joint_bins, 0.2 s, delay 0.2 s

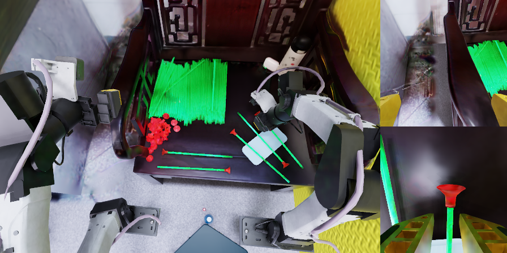R joints 0 107 63 -35 -8 -37, 361 -206 16, 19 15 -97, 61 -79 0, 26. L joints 17 52 64 -48 16 11, 277 267 305, 83 -3 -56, -4 -100 0, 94. Camera 49 5 711, 36 7 -93, 9 -100 -4

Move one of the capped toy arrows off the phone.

128 128 128 128 128 128 39 128 128 128 128 128 128 255
